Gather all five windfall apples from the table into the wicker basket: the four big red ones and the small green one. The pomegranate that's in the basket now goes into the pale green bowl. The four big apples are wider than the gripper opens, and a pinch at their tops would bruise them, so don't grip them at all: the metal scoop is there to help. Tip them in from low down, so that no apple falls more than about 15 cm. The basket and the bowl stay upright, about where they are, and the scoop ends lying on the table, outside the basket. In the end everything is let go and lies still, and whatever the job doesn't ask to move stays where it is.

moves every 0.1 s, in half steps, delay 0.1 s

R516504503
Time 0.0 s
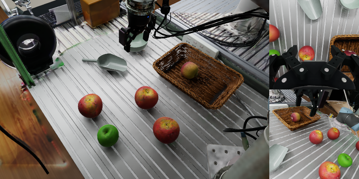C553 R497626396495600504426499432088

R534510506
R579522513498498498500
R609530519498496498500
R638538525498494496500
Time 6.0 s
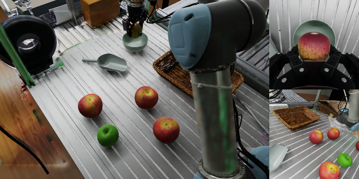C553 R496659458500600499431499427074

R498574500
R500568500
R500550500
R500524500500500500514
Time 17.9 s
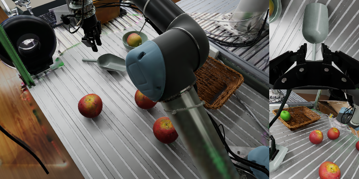C553 R452655426516599495528500596041

R462550508
R486524503
R494510502
hold
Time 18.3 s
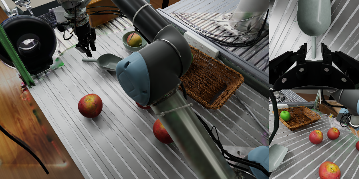C553 R446663427517598494531500595040

hold
hold
R502508500
R504520498
R506538498
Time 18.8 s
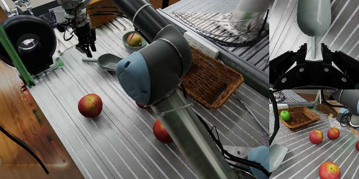C553 R446664427517598495531500595040

R508544497
R510548497
R510546497
R508540499
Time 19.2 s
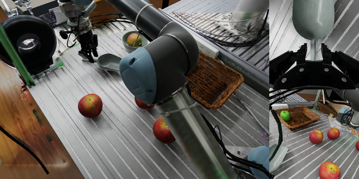C553 R447673426517598495531500595040

R506532500
R504514500500500500460
R502502500500500500460
R502494502500500500460
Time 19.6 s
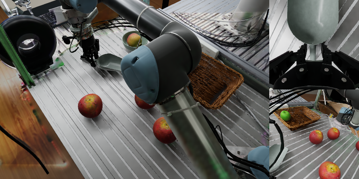C553 R448678426517598494531500595033

R502496502500500500475
R502496502500500500483
R500496502500500500483
R500494502500500500483
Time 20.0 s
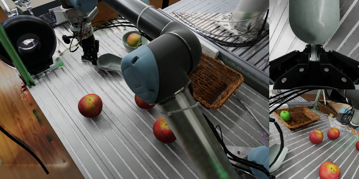C553 R448677426517598494531500595017

R500496500
R502478500500500504490
R500460500503500510490
R500408500507500520490
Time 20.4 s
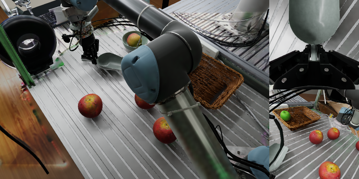C553 R448673426515599495531500595017

R502372500510500527490
R507342482510496533490
R512342463510492533490
R518384403506478524490
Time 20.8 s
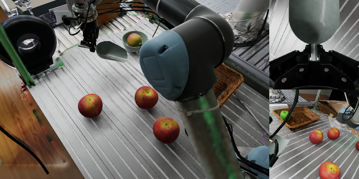C553 R449652424499600500529500596017

R523428358503466514490
R527476322500456506490
R529488320502456502490
R535500317500456500490
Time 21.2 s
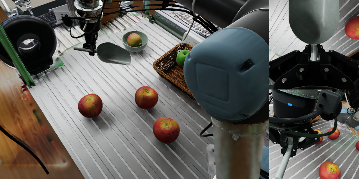C553 R454640394489599500505500600017

R539500317500456500490
R545500319500456500490
R547498319502456500490
R551498322502456500490
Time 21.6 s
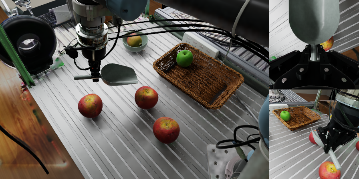C553 R461640365490599498480500598017

R555500322500456500490
R561500324500456498490
R565502324500456498490
R569502327502456500490
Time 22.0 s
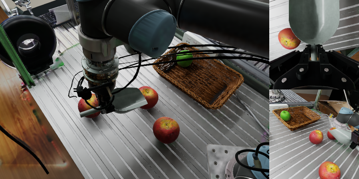C553 R473640328492600495451500587017

R571504329500458500490
R564512344500466500490
R557522356500476498490
R538524399500488500490
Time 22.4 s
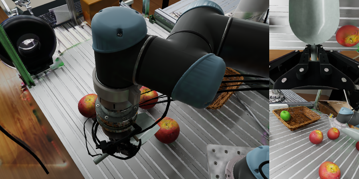C553 R485642299494600494432500574017

R524520434
R508512473
R503506486
hold
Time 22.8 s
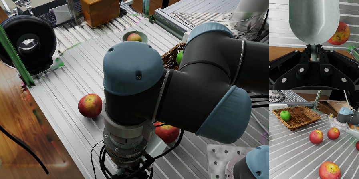C553 R488644290494600494431500572017

hold
R500516500
R500532500
R500570498
R498598498
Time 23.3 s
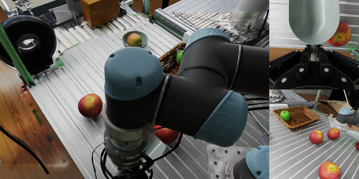C553 R488648290493600494431500572017

R498606498498500500490
R498596498
R506574506
R515560513500500502490
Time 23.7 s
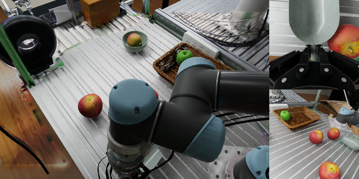C553 R487666290493600493431500572017

R528532528498500502490
R538512536
R539500542498500502490
R535500540
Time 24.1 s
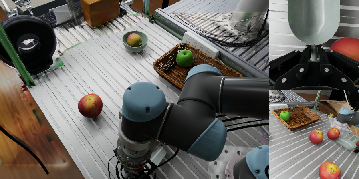C553 R494672296492599492431500572017

R520500539
R512500537
R510500533498498500490
R512500531
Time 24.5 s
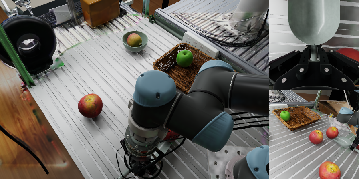C553 R497672302492599492431500572017

R541500519498482500490
R568500506500470500490
R587500507500460502490
R585500515500462502490
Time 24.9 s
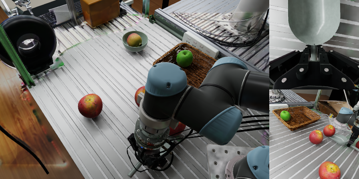C553 R507672306493599490420500560017

R569500538498474500490
R553500551498488500490
R542500563
R540500564
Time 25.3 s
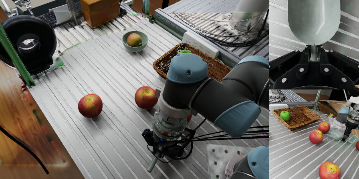C553 R517672313493599489414500551017

R538500564
R538500564498500500490
R536498562
R536500560496500502490
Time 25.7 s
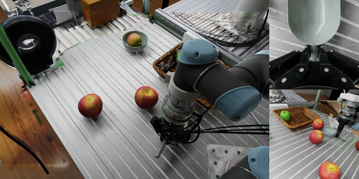C553 R525672326493599488414500551017

R531494554500500500490
R529488550504500498490
R513470523513500491490
R502456502519500489490
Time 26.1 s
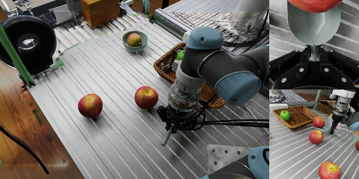C553 R530671334494599489414500551017

R493436488519500489490
R496426494515500491490
R500436504510500495490
R505450512
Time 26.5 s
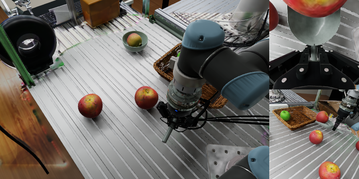C553 R529659333500600500414500551017

R507476510
R504488506
hold
hold
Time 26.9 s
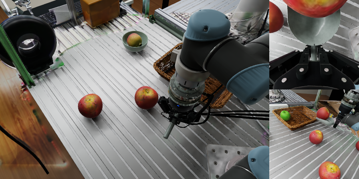C553 R530655334500600501414500551017

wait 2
R503490518494504502490
R504482536486506507490
R509462580473512518490
R515450609463516524490
R528450622454516533490
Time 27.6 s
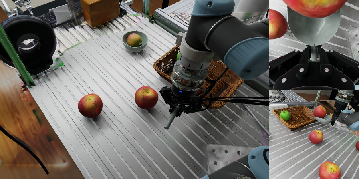C553 R532649346491599487417500556017

R533460610448512537490
R544476597447506541490
R548484593446502539490
R549492581452500537490
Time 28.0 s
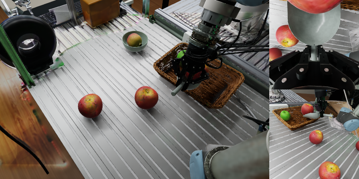C553 R539644365467584456420500560017

R545492575458500533490
R533488552468500526490
R522484535477500517490
R504474506490500507490
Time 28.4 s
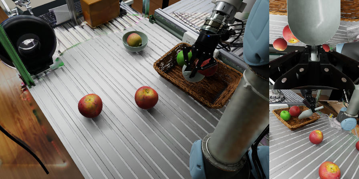C553 R546641375454565439420500560017

R492470495500500500490
R474444474510500493490
R466422464513500491490
R442412446519506487490
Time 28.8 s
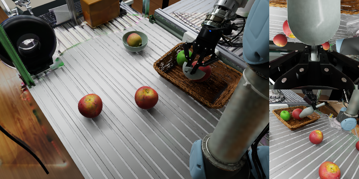C553 R543632372456568441420500560017

R426420437521510485490
R389460421521524481490
R366494414521534481490
R348522409519542481490
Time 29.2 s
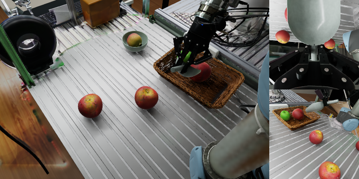C553 R528623361458578454426500568017

R346526414519542481490
R347530420515542479490
R347532424515542477490
R353532429512542475490
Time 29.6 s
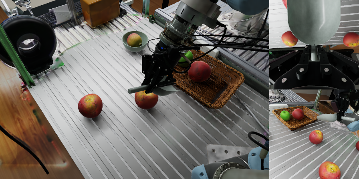C553 R500628345460588475447500585017

R355534431512544475490
R362536437510544473490
R364538440508544473490
R372534446504546476490
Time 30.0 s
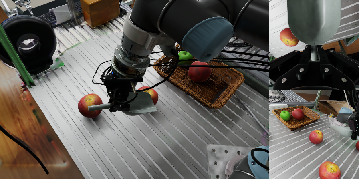C553 R471636332473596493476500597017

R380532447503548478490
R397528450501550482490
R407524452501552484490
R423522451499554486490
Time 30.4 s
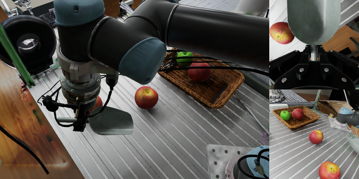C553 R453640324483599500504500600017

R431520450497556486490
R441522448495556488490
R446522445495556488490
R470534438495552488490
